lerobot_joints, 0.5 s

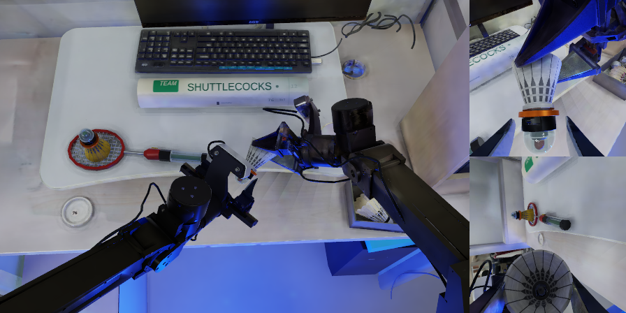R joints 15 91 63 -10 -49 49, 370 -65 188, 29 85 -44, -3 -45 -89, 57. L joints -45 85 50 12 -4 2, 328 -21 173, 66 -62 -42, -68 -73 -1, 50. Camera 14 5 909, 43 -2 -90, -5 -100 -1
{"right_j1.pos": 14.7, "right_j2.pos": 91.0, "right_j3.pos": 63.0, "right_j4.pos": -10.4, "right_j5.pos": -48.6, "right_j6.pos": 49.4, "right_grip.pos": 65, "left_j1.pos": -45.0, "left_j2.pos": 85.0, "left_j3.pos": 49.8, "left_j4.pos": 12.4, "left_j5.pos": -4.2, "left_j6.pos": 1.7, "left_grip.pos": 57}

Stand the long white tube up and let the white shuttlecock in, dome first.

{"right_j1.pos": 14.7, "right_j2.pos": 91.0, "right_j3.pos": 63.0, "right_j4.pos": -10.4, "right_j5.pos": -48.6, "right_j6.pos": 49.4, "right_grip.pos": 18, "left_j1.pos": -40.0, "left_j2.pos": 76.5, "left_j3.pos": 48.1, "left_j4.pos": 6.5, "left_j5.pos": -6.4, "left_j6.pos": -14.8, "left_grip.pos": 72}
